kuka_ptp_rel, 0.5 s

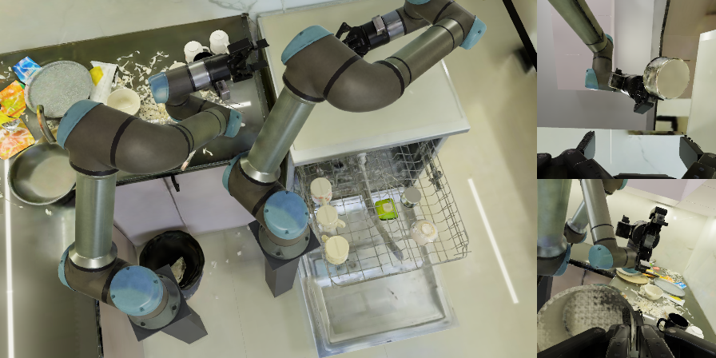R joints 16 -58 72 -32 -66 -8, 345 -527 275, 16 95 -26, 96 -9 27, 6. L joints 40 -55 103 -229 -135 -90, 396 -360 330, -11 -99 -1, 0 1 -100, 87. Camera -331 16 1489, 32 -17 -93, -47 -89 0

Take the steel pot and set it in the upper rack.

R: PTP_REL {A1 -10.52, A2 -10.67, A3 16.08, A4 -26.27, A5 -7.06, A6 -11.94}
R: GRIP(0.2)
L: GRIP(87.6)
